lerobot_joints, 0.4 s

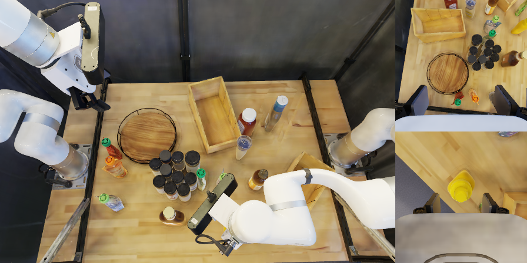R joints 81 43 -71 87 41 74 47, -283 -44 181, 0 0 -100, 74 -67 0, 60. L joints -8 -56 5 54 8 85 -7, 29 276 458, 4 -38 -92, -100 -9 -1, 89. Camera -336 69 984, 43 -2 -90, -5 -100 0
{"right_j1.pos": 81.2, "right_j2.pos": 42.9, "right_j3.pos": -70.7, "right_j4.pos": 87.2, "right_j5.pos": 41.2, "right_j6.pos": 74.1, "right_j7.pos": 47.0, "right_grip.pos": 68, "left_j1.pos": -7.6, "left_j2.pos": -55.8, "left_j3.pos": 4.9, "left_j4.pos": 53.9, "left_j5.pos": 7.6, "left_j6.pos": 85.2, "left_j7.pos": -6.5, "left_grip.pos": 100}

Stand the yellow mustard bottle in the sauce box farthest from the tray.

{"right_j1.pos": 80.8, "right_j2.pos": 46.0, "right_j3.pos": -68.4, "right_j4.pos": 83.9, "right_j5.pos": 44.7, "right_j6.pos": 69.3, "right_j7.pos": 45.0, "right_grip.pos": 68, "left_j1.pos": -7.6, "left_j2.pos": -55.8, "left_j3.pos": 4.9, "left_j4.pos": 53.9, "left_j5.pos": 7.6, "left_j6.pos": 85.2, "left_j7.pos": -6.5, "left_grip.pos": 100}
